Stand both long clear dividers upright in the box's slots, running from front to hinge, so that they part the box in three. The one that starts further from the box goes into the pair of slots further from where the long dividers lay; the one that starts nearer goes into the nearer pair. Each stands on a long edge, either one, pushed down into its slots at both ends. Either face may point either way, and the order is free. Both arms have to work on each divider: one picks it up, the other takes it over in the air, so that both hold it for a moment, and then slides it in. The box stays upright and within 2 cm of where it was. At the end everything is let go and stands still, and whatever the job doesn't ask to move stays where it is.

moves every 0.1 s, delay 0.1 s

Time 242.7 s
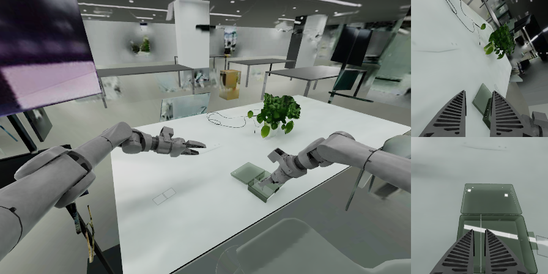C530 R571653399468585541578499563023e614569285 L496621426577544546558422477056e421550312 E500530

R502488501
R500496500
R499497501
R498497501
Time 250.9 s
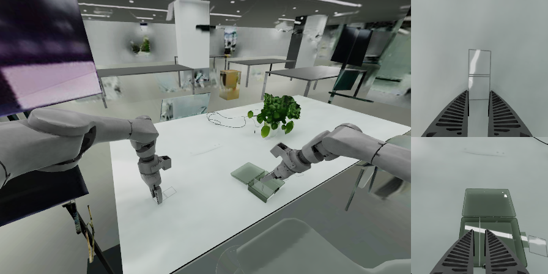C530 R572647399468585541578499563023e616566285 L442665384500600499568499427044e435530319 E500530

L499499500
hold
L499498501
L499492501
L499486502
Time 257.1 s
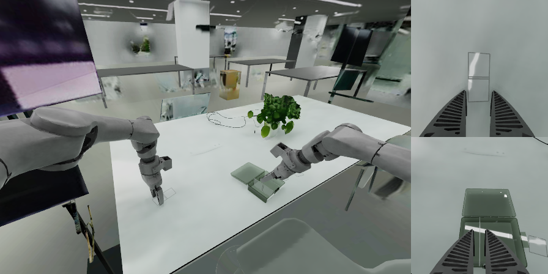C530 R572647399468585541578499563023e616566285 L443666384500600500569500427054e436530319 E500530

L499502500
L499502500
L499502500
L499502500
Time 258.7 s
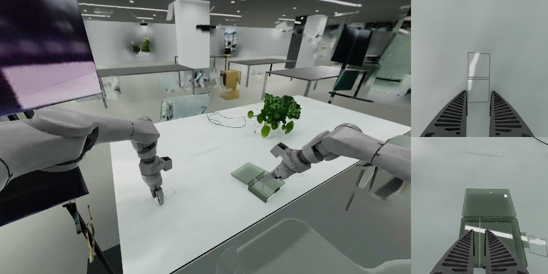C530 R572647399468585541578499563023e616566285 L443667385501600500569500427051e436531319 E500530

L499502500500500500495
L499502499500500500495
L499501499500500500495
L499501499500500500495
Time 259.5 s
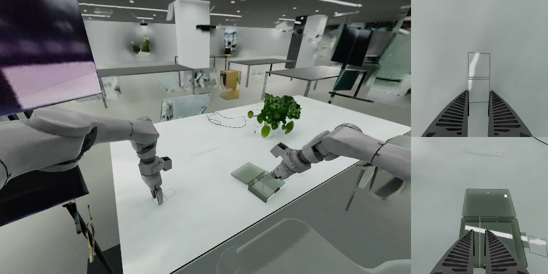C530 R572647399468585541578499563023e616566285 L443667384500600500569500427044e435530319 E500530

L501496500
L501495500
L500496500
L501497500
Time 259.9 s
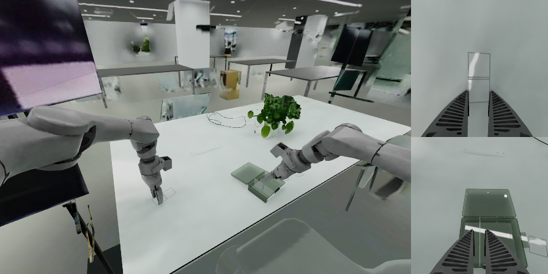C530 R572647399468585541578499563023e616566285 L443666384500600500568500427044e435530319 E500530

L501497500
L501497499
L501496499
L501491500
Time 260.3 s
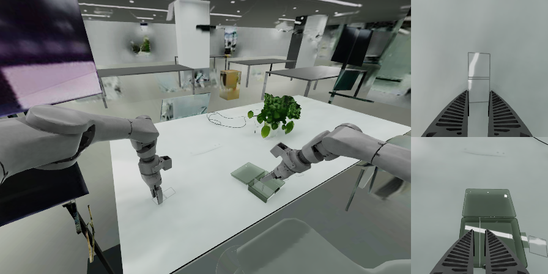C530 R572647399468585541578499563023e616566285 L443665384500600500568500427044e434529319 E500530

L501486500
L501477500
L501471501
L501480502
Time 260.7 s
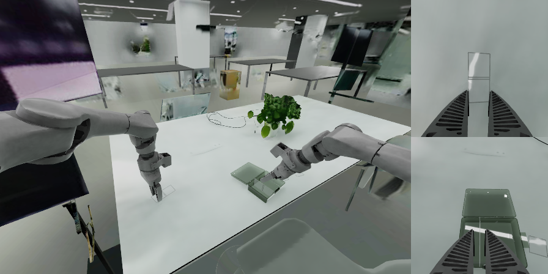C530 R572647399468585541578499563023e616566285 L443659384500600500568500427044e433525319 E500530

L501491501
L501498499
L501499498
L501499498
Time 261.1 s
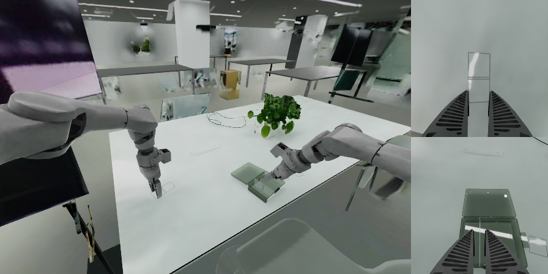C530 R572647399468585541578499563023e616566285 L443656385500600501568500427044e432523318 E500530

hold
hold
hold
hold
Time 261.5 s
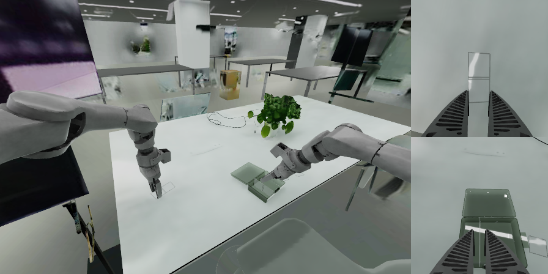C530 R572647399468585541578499563023e616566285 L443655384500600500568500427044e431522318 E500530

hold
L499499505501501501500
L497498510502503501500
L496496515504505502500
L496495516505505502500
L496496516505506502500
L495497514504505502500
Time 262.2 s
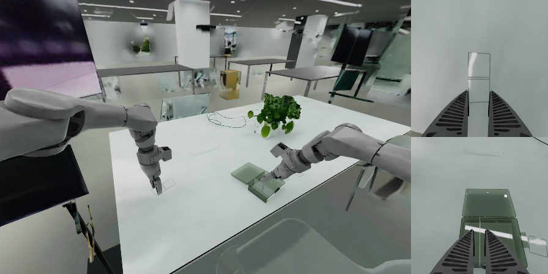C530 R572647399468585541578499563023e616566285 L442654389499600505564505424044e431521318 E500530

L496496514504505502500
L496495516504505503500
L497494517504506503500
L499494516505506502500
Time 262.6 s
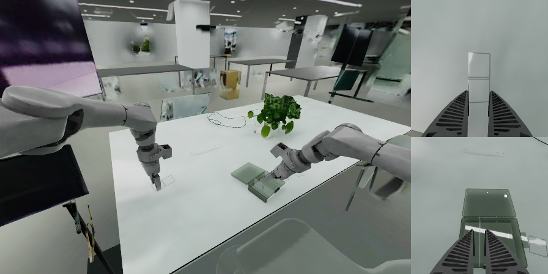C530 R572647399468585541578499563023e616566285 L441652394496599510559510420044e431520318 E500530

L499494516505506502500
L497495513503505502500
L498495513503505502500
L500494515504505502500
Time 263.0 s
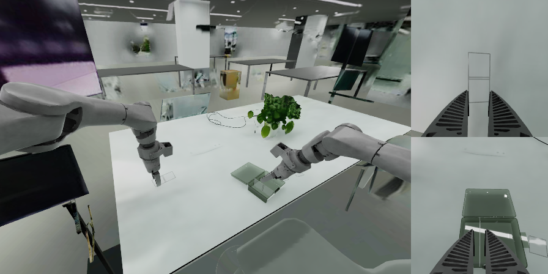C530 R572647399468585541578499563023e616566285 L441650399495599516553516417044e431519318 E500530

L500493516505506503500
L500493515505506503500
L501493515504506502500
L499495512503505502500
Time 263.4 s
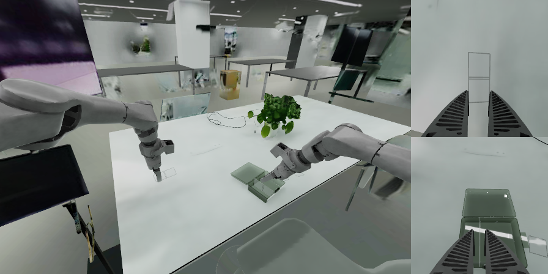C530 R572647399468585541578499563023e616566285 L441647405494597523546523414044e431517317 E500530

L502489520506509503500
L506483530509514504500
L510478533510516505500
L512478532510516505500
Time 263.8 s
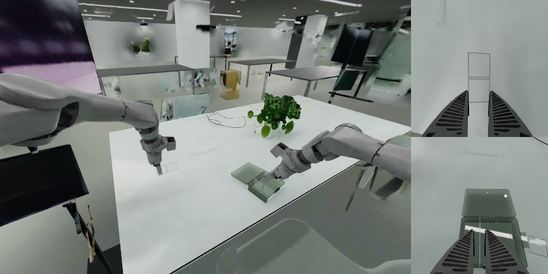C530 R572647399468585541578499563023e616566285 L443641415493594533530534411044e431515317 E500530

L516477529510516504500
L518477527510516504500
L519477524509516505500
L521477522508517505500
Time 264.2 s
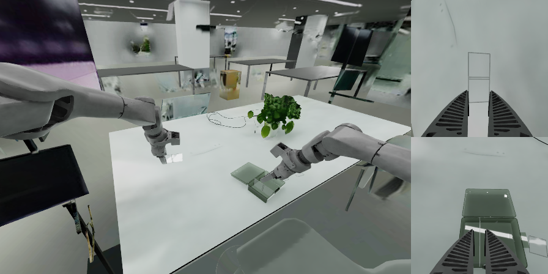C530 R572647399468585541578499563023e616566285 L448633425496589545511546412044e430512316 E500530

L525477519508517504500
L527478517508517504500
L528479513508517505500
L529479510508517505500
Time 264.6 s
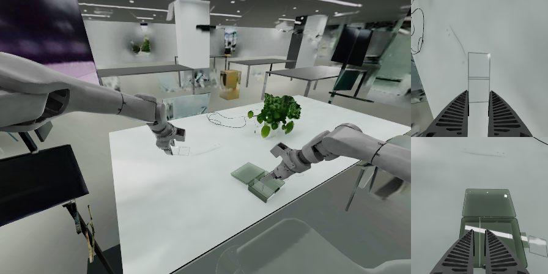C530 R572647399468585541578499563023e616566285 L458624432502583555488555418044e430508315 E500530

L531480507507518504500
L531481505507518505500
L524486502505514504500
L518491499503510503500
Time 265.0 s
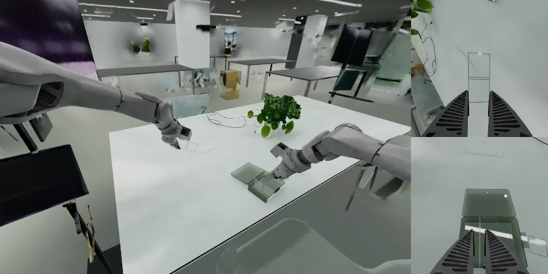C530 R572647399468585541578499563023e616566285 L469617434511578562466561429044e430505314 E500530

L514493499503508502500
L515494499503508502500
L512495499502507502500
L512495498502507503500
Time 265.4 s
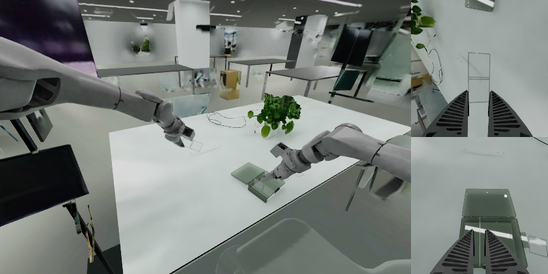C530 R572647399468585541578499563023e616566285 L475614434516576563457563435044e430503313 E500530

L514495497502508503500
L516495496503509503500
L515495496503509503500
L513496496502507502500
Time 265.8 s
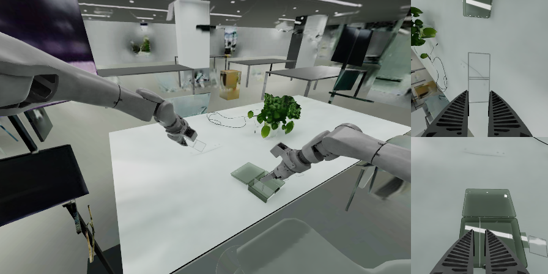C530 R572647399468585541578499563023e616566285 L480611433520574564449563442044e430501313 E500530

L512496495502507502500
L513497494502508503500
L514497494502508503500
L514497494502508503500
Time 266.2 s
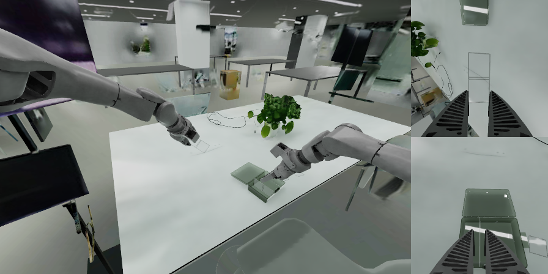C530 R572647399468585541578499563023e616566285 L485610431524573564442563449044e430500312 E500530

L512497494502508502500
L512498493502508502500
L512498492502508503500
L512498491501508503500
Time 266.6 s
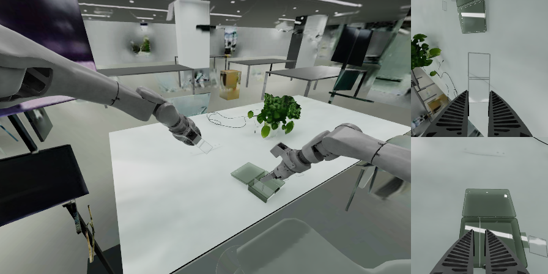C530 R572647399468585541578499563023e616566285 L490608428528572563435563457044e430498312 E500530

L513498491501508503500
L511499492502507503500
L511500491502507503500
L510500490501508503500
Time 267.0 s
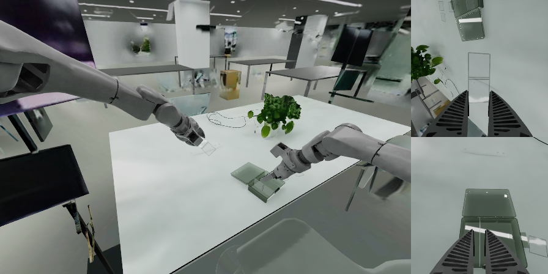C530 R572647399468585541578499563023e616566285 L495607425532572562430561465044e431496311 E500530

L510500490501507503500
L509500492501506502500
L508500493501506502500
L506501493501506502500
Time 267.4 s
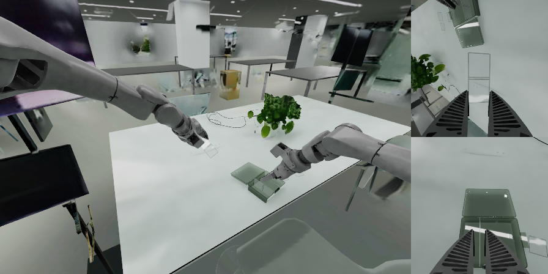C530 R572647399468585541578499563023e616566285 L498607421535572560425560471044e431495310 E500530

L505501494501505502500
L505501494501504502500
L505501494501504502500
L504501495501504502500
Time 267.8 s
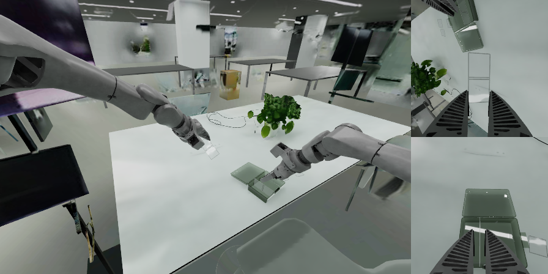C530 R572647399468585541578499563023e616566285 L500606419537572559423559476044e431494310 E500530

L503502495501503502500
L503502495500503502500
L503501496500503502500
L502501497501503502500
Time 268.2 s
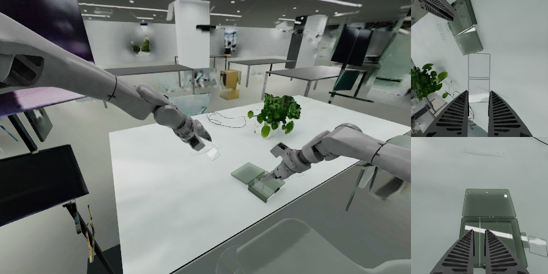C530 R572647399468585541578499563023e616566285 L502606417538572558421558479044e431493310 E500530

L501502498501503501500
L502502497
L501502497500502501500
L501502498
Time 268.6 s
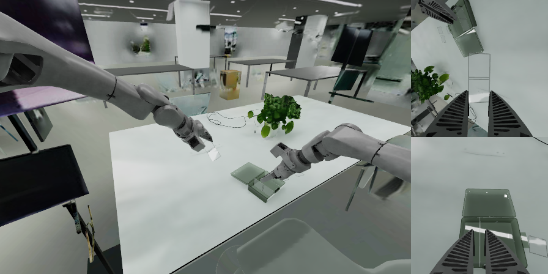C530 R572647399468585541578499563023e616566285 L503606416539572557420558482044e431493310 E500530

L501502498500502502500
L501502497501502502500
L500502497501502502500
L501502498
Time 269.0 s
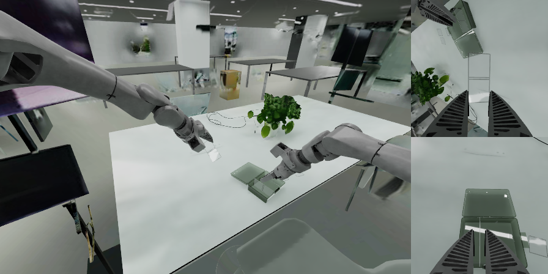C530 R572647399468585541578499563023e616566285 L503607415539572557419557483044e431493309 E500530

L501501498500502501500
L501501497500503501500
L501501497501503501500
hold
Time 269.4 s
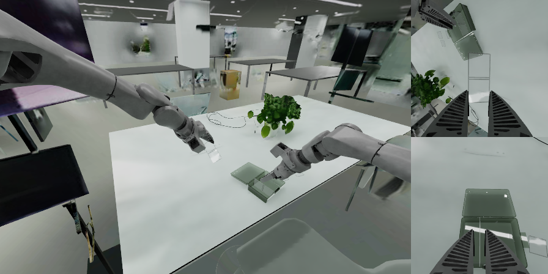C530 R572647399468585541578499563023e616566285 L504607414540572556419556486044e431492309 E500530

hold
hold
L499502501
hold
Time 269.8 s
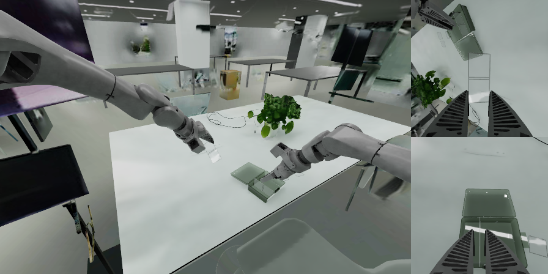C530 R572647399468585541578499563023e616566285 L504607414540572556418556486044e431492309 E500530

hold
hold
R493500500499501503500e498501502
R475495502496501511500e492503508
R452485504493501520500e484505516
